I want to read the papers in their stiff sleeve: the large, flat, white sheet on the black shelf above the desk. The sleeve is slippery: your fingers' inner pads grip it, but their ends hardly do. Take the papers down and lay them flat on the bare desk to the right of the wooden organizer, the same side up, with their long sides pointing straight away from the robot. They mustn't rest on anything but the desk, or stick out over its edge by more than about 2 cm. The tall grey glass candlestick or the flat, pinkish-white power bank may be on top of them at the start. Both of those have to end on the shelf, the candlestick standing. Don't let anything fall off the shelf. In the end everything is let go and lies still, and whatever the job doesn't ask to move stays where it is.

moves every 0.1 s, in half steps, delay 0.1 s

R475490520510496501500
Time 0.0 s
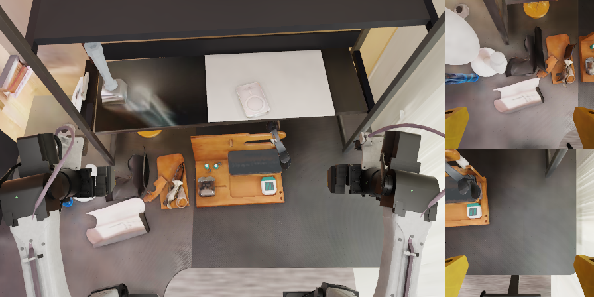C565 R578698323498590545600503499094 L420698324502588547600497500094

R447482541520490503500
R414468567532486504500
R395462576538486506500
R389462583540486508500
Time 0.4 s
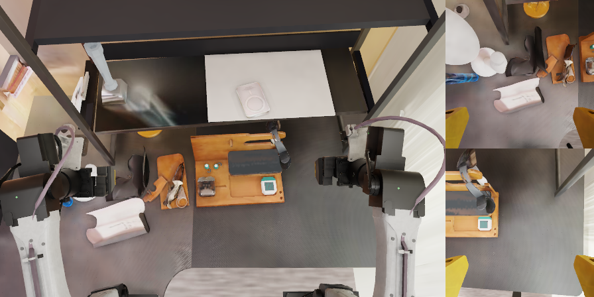C565 R568695332493583556600504508094 L420698324502588547600497500094

R393472583538490508500
R398486590532492508500
R400500596526494506500
R405512602522494503500
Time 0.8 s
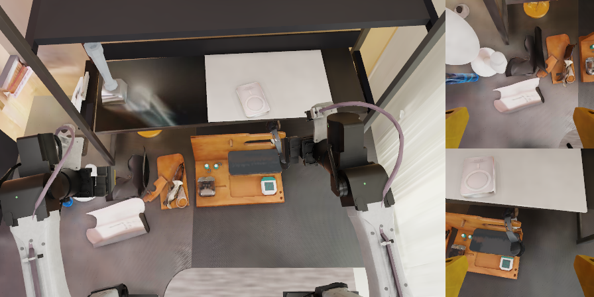C565 R548689348482566573598504520094 L420698324502588547600497500094

R407518604522494503500
R418518597520496501500
R424518587516496501500
R442510567514498501500
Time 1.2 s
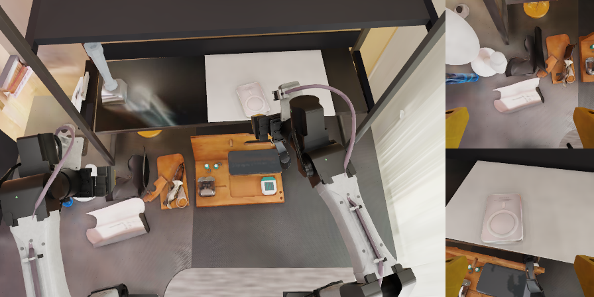C565 R532692366476556580596503527094 L420698324502588547600497500094

R455492553514498503500
R474470532514500503500
R485460519514502503500
R491458511512502503500
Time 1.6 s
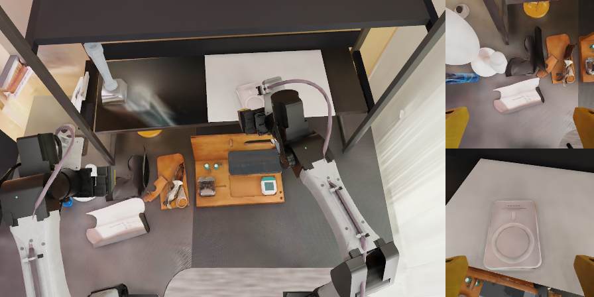C565 R526698373475555580596502528094 L420698324502588547600497500094

R493458510512502503500
R491460509512500505500
R492462507510500503500
R494470506508500502500
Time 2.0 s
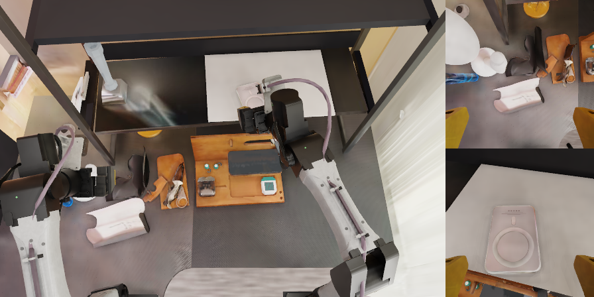C565 R526695374475553581596502528094 L420698324502588547600497500094

R496482504
hold
hold
hold
